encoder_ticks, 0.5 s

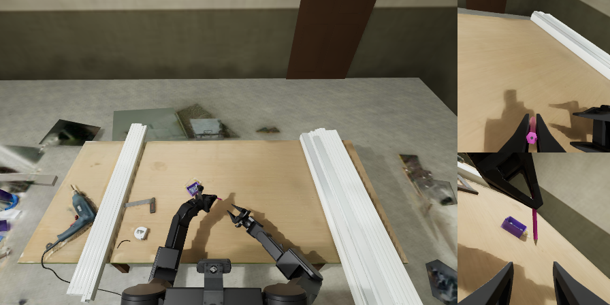R joints -26 25 48 -77 -2 4 -18, 508 -49 110, 67 74 3, 61 -57 54, 38. L joints 25 -6 -11 77 40 -26 -43, 553 37 154, 61 -73 -30, -64 -68 36, 7. Camera -101 -49 1250, 66 1 -75, 0 -100 -1
1757,2337,2597,1176,2031,2096,1840,38,2333,1985,1924,2923,2504,1753,1559,7

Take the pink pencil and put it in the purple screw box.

1830,2422,2576,1086,2008,2085,1815,50,2363,1944,1951,2834,2421,1743,1707,0
